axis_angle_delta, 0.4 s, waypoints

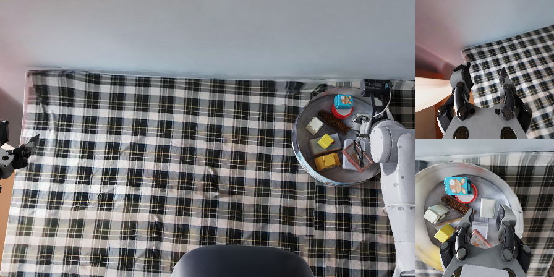R 549 -356 53, 48 2 -88, 5 -100 0, 51. L 409 467 217, 82 -21 -53, -26 -97 -1, 60. Camera 187 30 1256, 23 2 -97, 8 -100 0

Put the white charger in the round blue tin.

right position: -2.0 -0.4 8.4; rotation: 0.17 -0.96 -0.21 1.4; gripper: 5.2
left position: 0.0 0.0 0.0; rotation: 0.94 -0.31 -0.17 0.2
